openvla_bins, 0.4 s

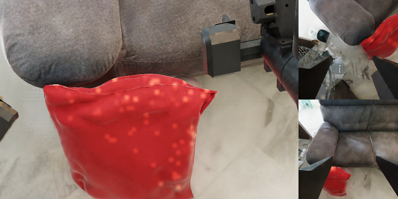R 147 -113 577, -15 -58 80, 98 -20 3, 86. L -288 -23 708, 2 -26 97, 80 58 14, 86. Camera 991, 0 -23 -97

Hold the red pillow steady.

128 128 128 128 128 128 255 159 149 193 91 128 223 255
